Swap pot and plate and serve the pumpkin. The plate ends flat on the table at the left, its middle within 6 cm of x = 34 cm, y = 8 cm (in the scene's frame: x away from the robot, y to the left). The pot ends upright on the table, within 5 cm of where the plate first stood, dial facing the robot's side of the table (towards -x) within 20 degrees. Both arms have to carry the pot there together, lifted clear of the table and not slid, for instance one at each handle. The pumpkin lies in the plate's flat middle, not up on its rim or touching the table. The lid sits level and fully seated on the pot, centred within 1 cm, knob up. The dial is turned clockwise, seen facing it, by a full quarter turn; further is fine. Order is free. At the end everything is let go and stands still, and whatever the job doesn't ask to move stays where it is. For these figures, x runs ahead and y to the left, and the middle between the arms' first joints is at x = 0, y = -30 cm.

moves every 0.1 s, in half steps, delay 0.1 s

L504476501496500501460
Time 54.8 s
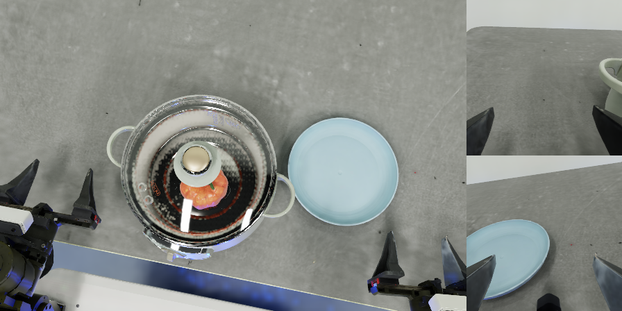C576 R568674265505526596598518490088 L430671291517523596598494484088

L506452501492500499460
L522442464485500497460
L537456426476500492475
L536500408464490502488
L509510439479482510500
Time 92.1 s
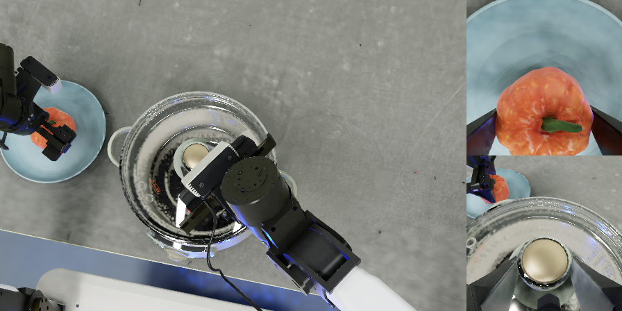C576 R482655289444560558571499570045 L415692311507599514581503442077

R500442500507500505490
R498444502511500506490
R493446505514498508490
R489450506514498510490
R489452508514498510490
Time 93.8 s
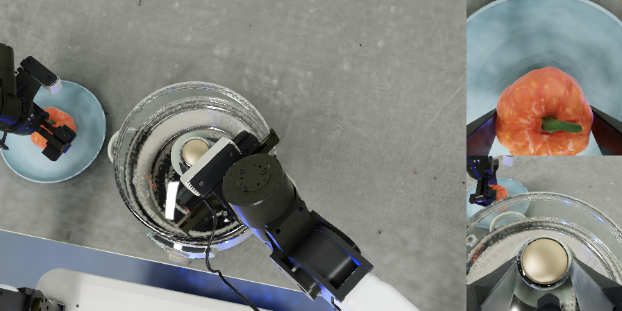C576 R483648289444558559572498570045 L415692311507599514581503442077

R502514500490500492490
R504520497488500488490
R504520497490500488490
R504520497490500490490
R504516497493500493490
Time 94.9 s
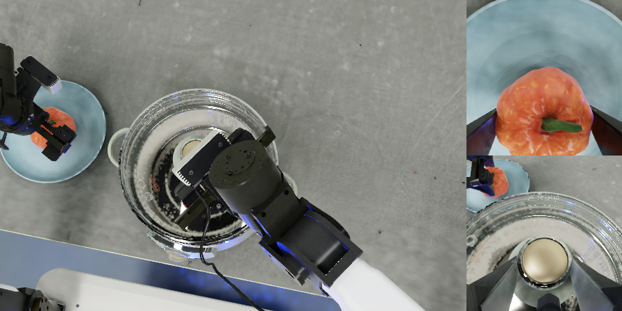C576 R483651289449566554571498570045 L415692311507599514581503442077

R502506498
R500504500
hold
hold
hold
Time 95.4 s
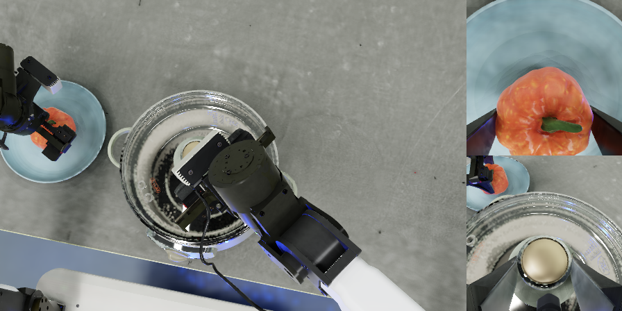C576 R483652289449567554571498570045 L415692311507599514581503442077

hold
R502504498
R503508495
R503512495
R504512497
R502510498
R500508500
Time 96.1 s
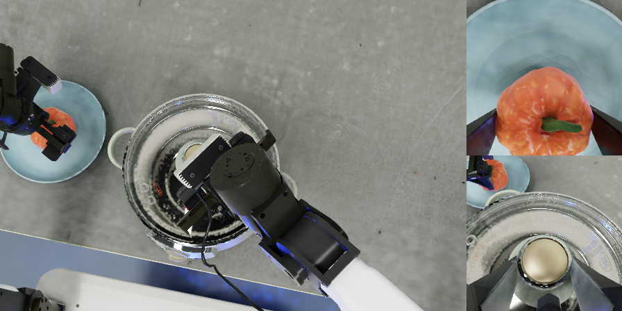C576 R483654288449568554571498570045 L415692311507599514581503442077

R500508500
R500508500
R500510500
R498510502
R500508502
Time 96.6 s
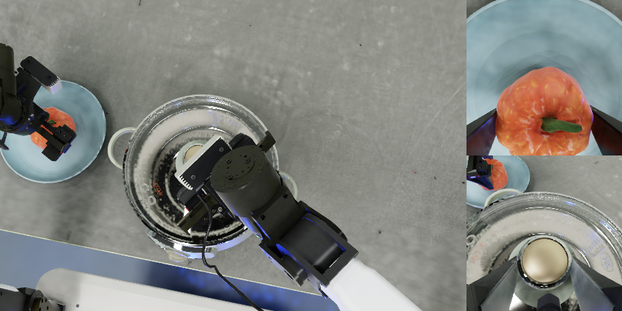C576 R483655288449567554571498570045 L415692311507599514581503442077

R500508500
R500508500
R500508500
R500508500
R500508500
R502506500
R502506502
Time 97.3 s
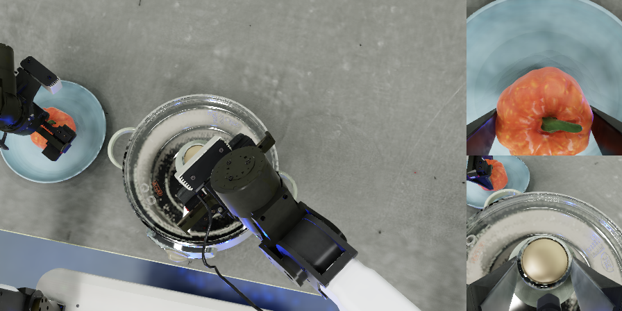C576 R483655288449566554571498570045 L415692311507599514581503442077

R502506500
R502504500
R502504500
R502504500
R502504500
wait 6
R500502500498502500520 L500500500500500500514
